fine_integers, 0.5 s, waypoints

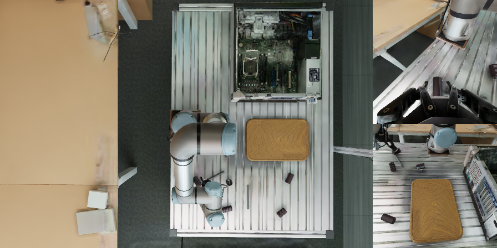R 61 -290 30, -27 41 -87, 84 55 0, 55. Camera 52 -37 2010, -2 2 -100, 100 1 -2
6096,-29015,3032,-12707,-23427,-3312,5528

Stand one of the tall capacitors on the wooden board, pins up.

5995,-28751,1910,-12682,-23450,-3449,1264
